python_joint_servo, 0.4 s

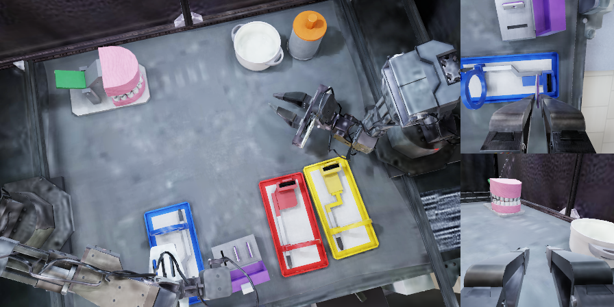R joints -1 26 71 41 -91 1, 142 -156 70, 65 75 -9, 76 -65 7, 17. L joints -32 6 13 0 66 -30, -207 143 126, -4 -8 -100, -100 4 3, 3. Camera -159 20 887, 24 -5 -97, -23 -97 -1
right.servo_j([-0.013, 0.452, 1.235, 0.709, -1.581, 0.014])
right.gripper.move(0.017)
left.servo_j([-0.557, 0.103, 0.228, 0.001, 1.146, -0.531])
left.gripper.move(0.003)

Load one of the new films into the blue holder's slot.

right.gripper.move(0.018)
left.servo_j([-0.600, 0.167, 0.174, -0.004, 1.196, -0.611])
left.gripper.move(0.000)
